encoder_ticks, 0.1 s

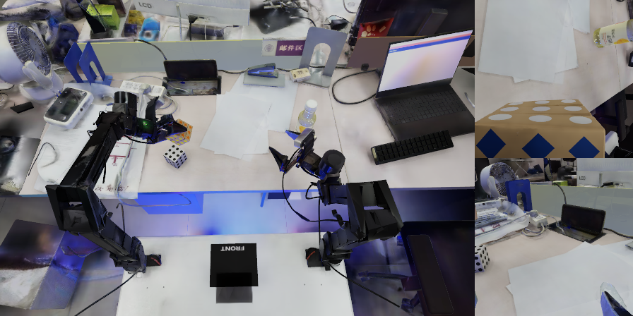R joints 2 86 18 68 -45 4, 339 -167 169, 68 73 1, 73 -68 -7, 87. L joints -4 91 78 -47 44 -13, 373 162 193, 29 -71 -64, -14 -70 70, 57. Camera -143 -30 951, 48 1 -88, -3 -100 -2
2068,3026,2257,2823,1540,2096,87,2006,3080,2932,1514,2549,1903,57

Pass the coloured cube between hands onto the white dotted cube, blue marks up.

1996,2979,2199,2781,1622,2056,87,1974,3100,2988,1425,2374,1998,16
